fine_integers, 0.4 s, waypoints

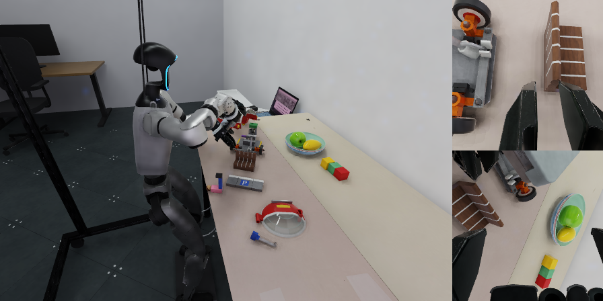R 303 -65 207, 49 45 -74, 64 39 66, 81. L 298 -18 84, 62 -38 -69, -46 -88 8, 18. Camera 69 -845 587, 20 83 -53, 97 -23 0
30289,-6455,20750,12695,24136,9883,8089,29770,-1764,8388,26039,-5935,10927,1783

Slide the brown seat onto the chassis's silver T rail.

30176,-6344,21059,12524,24210,10305,8137,29464,-2271,7729,26011,-5896,10495,1845
